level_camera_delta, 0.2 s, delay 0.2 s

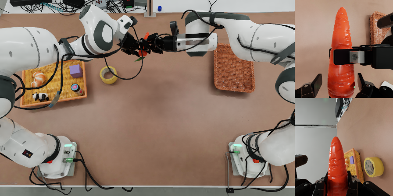R -24 768 575, -94 30 18, 29 96 -6, 36. L -23 779 529, 62 79 1, 78 -61 -15, 70. Camera 1042, -1 94 34, 100 1 0

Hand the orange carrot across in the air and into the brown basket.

R501503497500500499465 L496491499501500499501
